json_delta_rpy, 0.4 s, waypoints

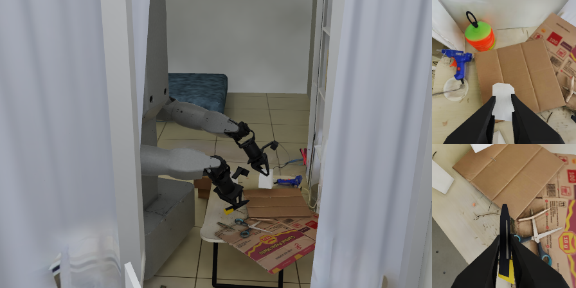R 449 -5 73, 24 47 -85, 89 -45 0, 20. L 506 223 113, 56 7 -83, 16 -99 2, 23. Camera 963 -1655 940, -32 88 -34, 94 34 0

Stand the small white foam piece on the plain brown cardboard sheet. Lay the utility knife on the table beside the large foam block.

{"right": {"position": {"x": -61.5, "y": 52.2, "z": -10.0}, "rotation": {"roll": -1.7, "pitch": 1.4, "yaw": 8.4}, "grip": 0.16}, "left": {"position": {"x": 41.8, "y": -27.4, "z": -5.0}, "rotation": {"roll": 1.0, "pitch": 0.9, "yaw": 0.7}, "grip": 0.19}}
